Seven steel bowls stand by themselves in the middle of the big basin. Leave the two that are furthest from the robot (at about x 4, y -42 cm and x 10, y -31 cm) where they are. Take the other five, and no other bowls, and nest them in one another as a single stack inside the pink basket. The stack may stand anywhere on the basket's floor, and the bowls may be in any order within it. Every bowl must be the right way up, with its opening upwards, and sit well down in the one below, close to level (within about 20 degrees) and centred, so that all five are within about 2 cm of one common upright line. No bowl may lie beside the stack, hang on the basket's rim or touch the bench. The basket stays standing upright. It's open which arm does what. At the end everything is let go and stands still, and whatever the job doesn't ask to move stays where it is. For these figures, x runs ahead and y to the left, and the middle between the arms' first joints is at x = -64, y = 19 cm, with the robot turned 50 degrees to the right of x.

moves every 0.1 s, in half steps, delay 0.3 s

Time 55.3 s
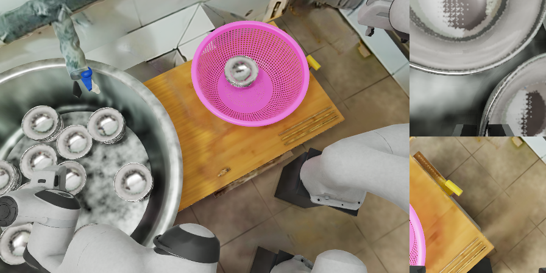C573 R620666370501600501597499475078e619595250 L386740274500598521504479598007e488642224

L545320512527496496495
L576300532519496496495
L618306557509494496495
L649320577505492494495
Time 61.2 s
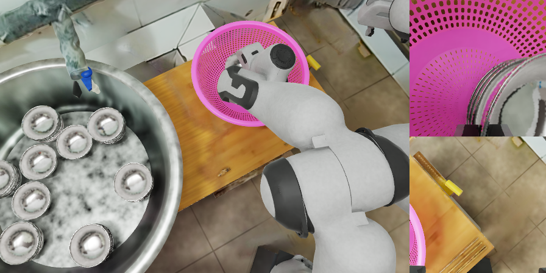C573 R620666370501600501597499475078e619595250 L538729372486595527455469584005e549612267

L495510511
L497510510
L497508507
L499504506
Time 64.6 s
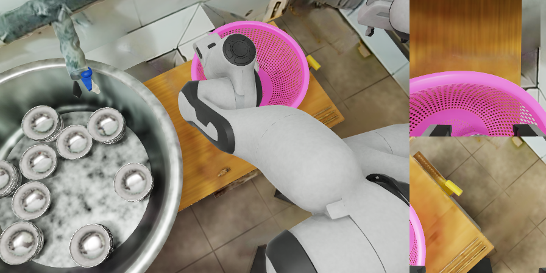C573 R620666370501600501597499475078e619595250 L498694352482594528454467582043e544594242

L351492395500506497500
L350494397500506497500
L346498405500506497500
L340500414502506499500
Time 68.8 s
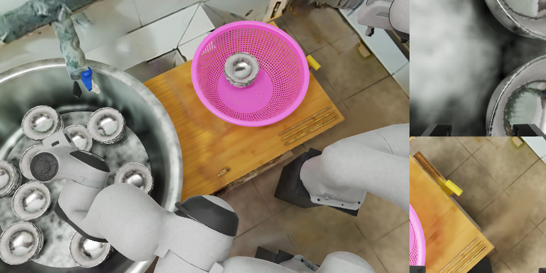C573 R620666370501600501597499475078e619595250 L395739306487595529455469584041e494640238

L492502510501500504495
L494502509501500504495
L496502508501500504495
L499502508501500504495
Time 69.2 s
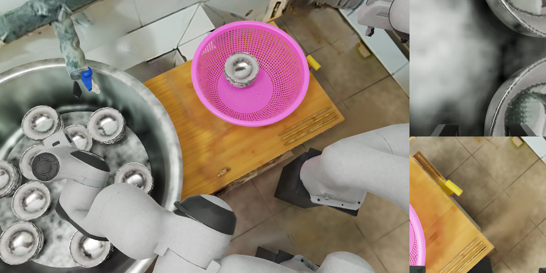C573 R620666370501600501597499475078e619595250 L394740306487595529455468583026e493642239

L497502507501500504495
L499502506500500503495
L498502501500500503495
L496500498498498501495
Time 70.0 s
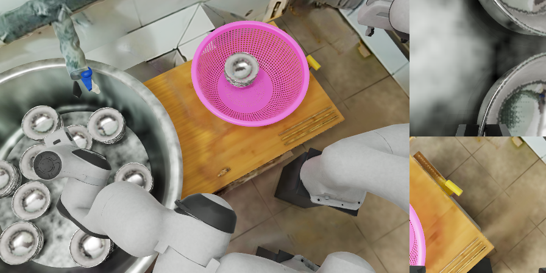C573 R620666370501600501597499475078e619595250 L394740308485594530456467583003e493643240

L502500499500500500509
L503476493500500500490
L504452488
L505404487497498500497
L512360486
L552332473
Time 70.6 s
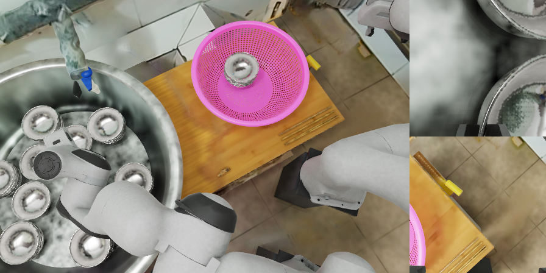C573 R620666370501600501597499475078e619595250 L393739308484594530456467583003e494641239

L595322458495498493497
L640330456494498492497
L673344455493498490497
L700366472493498490497
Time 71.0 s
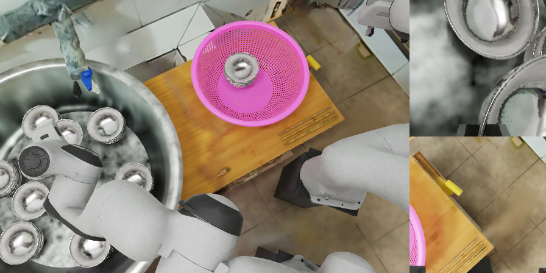C573 R620666370501600501597499475078e619595250 L392720308481593531457464583003e498630238

L717384490494498492497
L729410513495498493497
L729430528497496495497
L723452544497496495497
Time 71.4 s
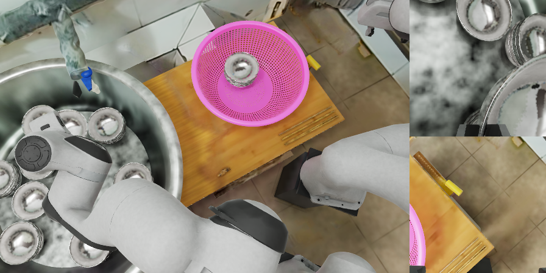C573 R620666370501600501597499475078e619595250 L411698307483594530457465584003e512609234

L715468552
L703482560
L695492566
L687498569
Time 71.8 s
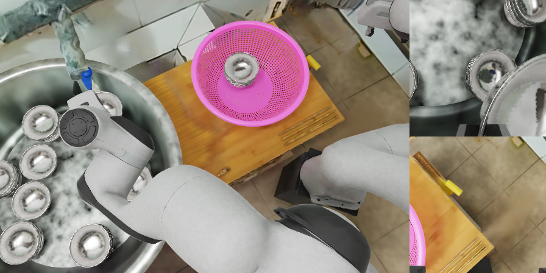C573 R620666370501600501597499475078e619595250 L440688318486594530456467584003e528596232

L684502571
L678504573
L676504574
L672512575
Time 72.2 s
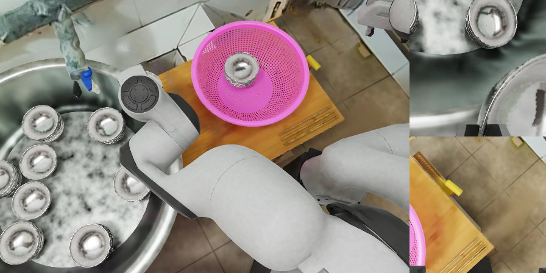C573 R620666370501600501597499475078e619595250 L467687333487595530456467584003e539592234

L669518577
L664532578
L659546581
L652564584
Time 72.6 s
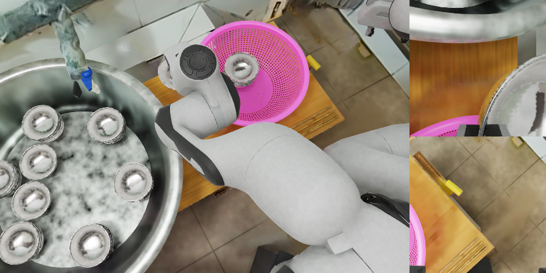C573 R620666370501600501597499475078e619595250 L493688348486595529456468584003e544592238

L645576592
L628590589
L616598585
L584586568
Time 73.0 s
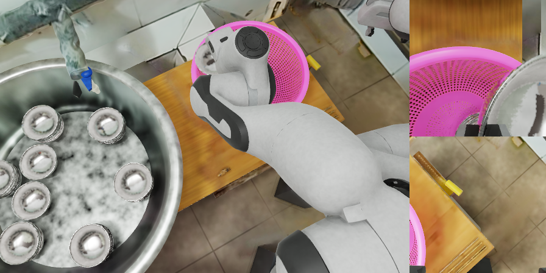C573 R620666370501600501597499475078e619595250 L519695361486595529456468584003e548595246

L558570555
L526542533
L503518518
L490502507
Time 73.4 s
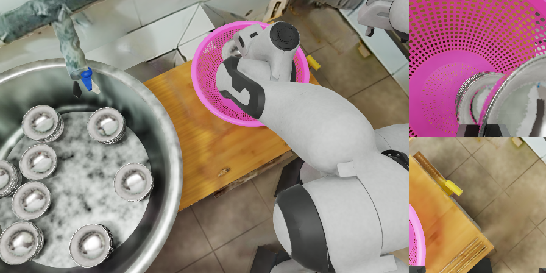C573 R620666370501600501597499475078e619595250 L537708372487595528456469584003e550601256

L490496500
L493496497
L499498496
L501500494
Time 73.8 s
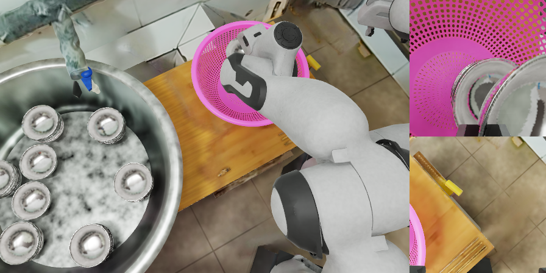C573 R620666370501600501597499475078e619595250 L537710374486595528455469584003e551605260

L502500496
L502500496
L502500496
L502500496
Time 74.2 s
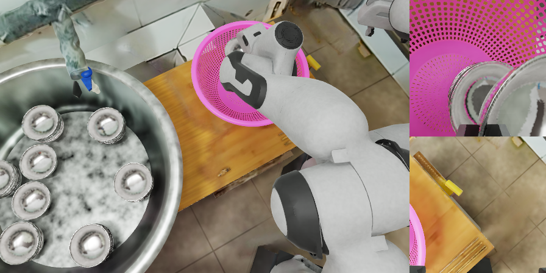C573 R620666370501600501597499475078e619595250 L537710375485595528455468583003e551605260

L502500496
L502500496
L502500496
L503524493500500500505
L503546493
L503564493
L502576496
L498570501
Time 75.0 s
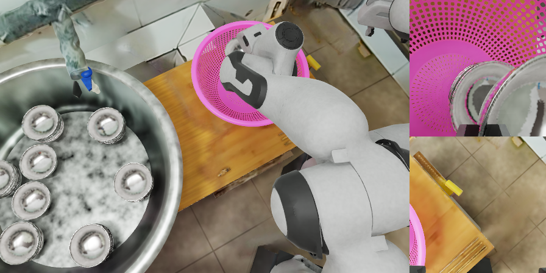C573 R620666370501600501597499475078e619595250 L537712374484595528455468584003e550605261

L498558504
L497546507
L499538508
L498524511
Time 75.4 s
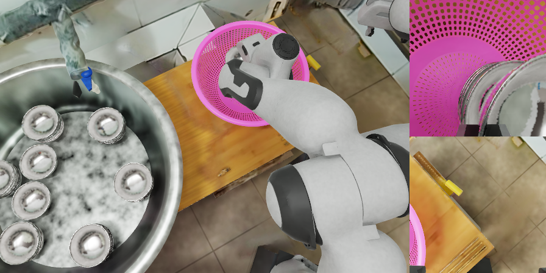C573 R620666370501600501597499475078e619595250 L538722372486595527455469584003e550608264

L498516511
L496508512
L495506511
L495506511
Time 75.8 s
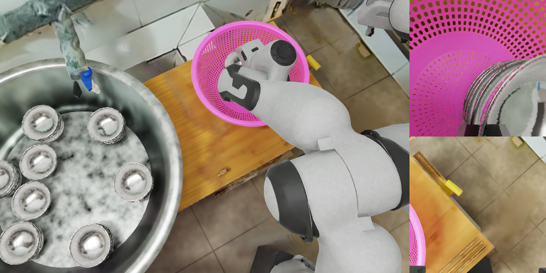C573 R620666370501600501597499475078e619595250 L538726372486595527455469584003e549610266

L495506511
L495506511
L497504510
L497504507
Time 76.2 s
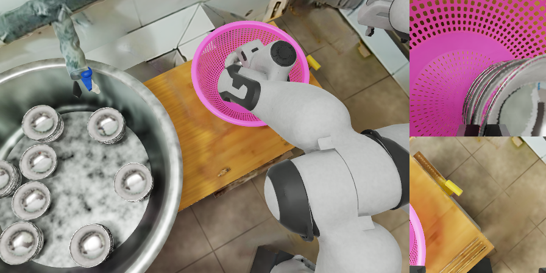C573 R620666370501600501597499475078e619595250 L538726372485595528455469584003e550611266

L498502504
hold
hold
hold
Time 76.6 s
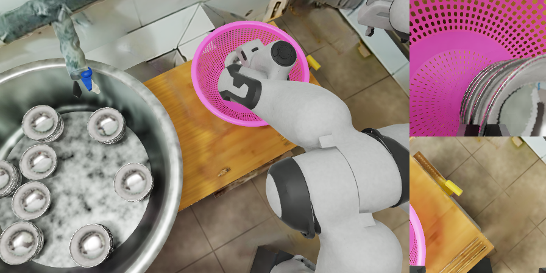C573 R620666370501600501597499475078e619595250 L538727373485595528455468583003e550611267

L498498501500502500540
L498498501500502500540
L500500500500502500531
L502502499500502500509
L500502497
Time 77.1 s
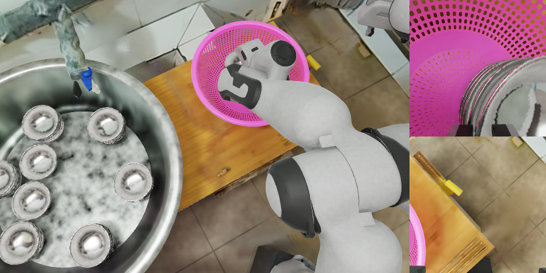C573 R620666370501600501597499475078e619595250 L537726373484595528455468583034e550612267

hold
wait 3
L505476489500502500534
L507452483500502500534
L511410460496500498522
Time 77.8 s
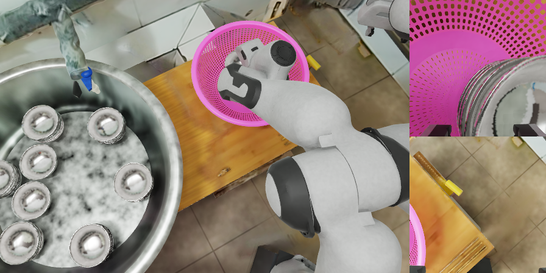C573 R620666370501600501597499475078e619595250 L537726374484595529456467583044e550611267

L515372438492500496500
L517342413485500493500
L516326394483500493500
L519332387483500493500
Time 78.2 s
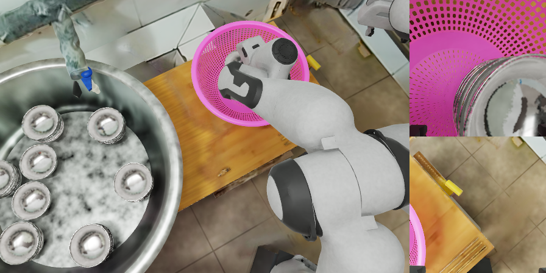C573 R620666370501600501597499475078e619595250 L538719373485594530456467584079e551607262

L519344384483500493500
L519382399484500494500
L518416414485500493500
L517456437489500495500
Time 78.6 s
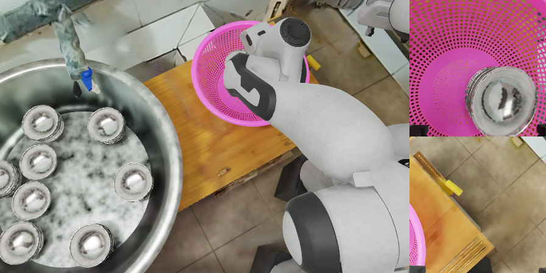C573 R620666370501600501597499475078e619595250 L538695364487596524455473585077e553595248

L514484454491500494500
L513500466494500495500
L512504472494500495500
L512502475494498495500
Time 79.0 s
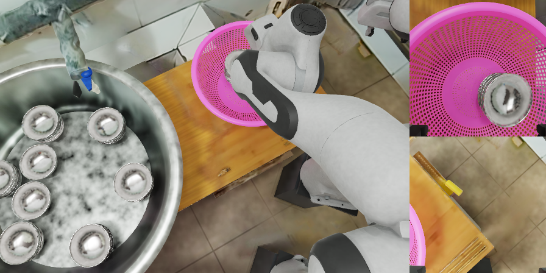C573 R620666370501600501597499475078e619595250 L539683357488597521456476586077e557589238

L513500476495498496500
L510498479
L506494484
L502494489
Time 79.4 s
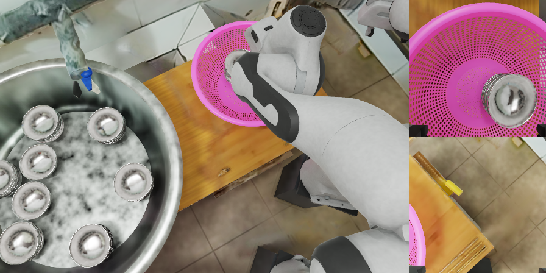C573 R620666370501600501597499475078e619595250 L540685355489597519455478586077e557589237

L501496494
hold
hold
L500504503
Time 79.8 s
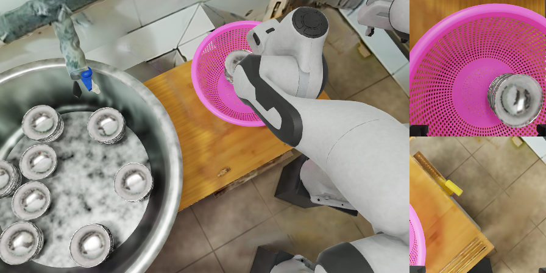C573 R620666370501600501597499475078e619595250 L541684353490598518455479587077e558588236

L499502506
L499502506
L499502506
L499502506
L499502506
L499502506
L499502506
L499502506
L499502506
L499500506
L499500506
L499498506
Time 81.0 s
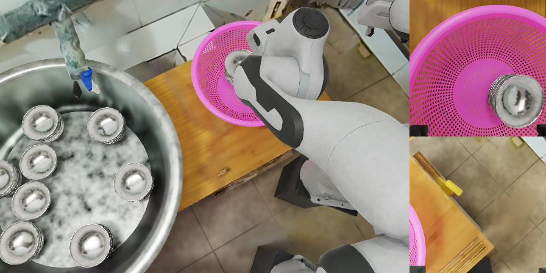C573 R620666370501600501597499475078e619595250 L541684353490598518455479587077e558588235

L500498503
L500500503
hold
hold
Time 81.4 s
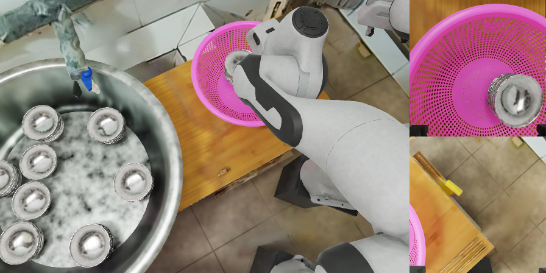C573 R620666370501600501597499475078e619595250 L541684353490598518455479587077e558588236

done
